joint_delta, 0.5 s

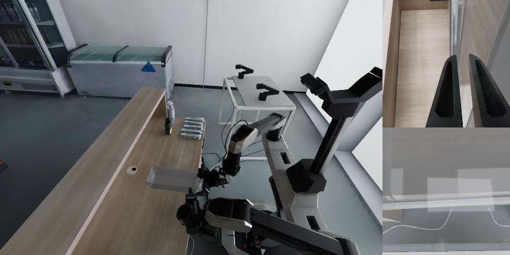R joints 45 165 -90 -37 -42 28, 450 -9 10, 81 -6 -58, -7 -100 0, 105. L joints -12 164 -85 -65 -66 108, 474 75 96, 17 -98 -13, -5 12 -99, 7. Camera 422 538 864, 8 -78 -62, -99 -11 0

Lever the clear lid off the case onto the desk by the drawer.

R539397677483498551493 L500486500495506500493
